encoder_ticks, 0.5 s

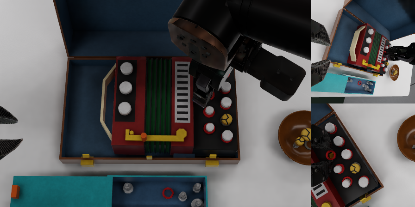R joints -93 -10 109 -66 95 -70 -10, 489 -79 67, 0 0 -100, -85 52 -1, 20. L joints -31 91 -53 -118 49 10 -37, 375 243 155, 24 -69 -68, -94 -33 0, 30. Camera 159 0 861, 36 2 -93, 3 -100 -1
991,1930,3288,1301,3131,1250,1929,20,1695,3083,1443,706,2609,2161,1627,30

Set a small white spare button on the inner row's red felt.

992,1930,3289,1302,3131,1250,1929,35,1695,3083,1443,706,2609,2161,1627,30
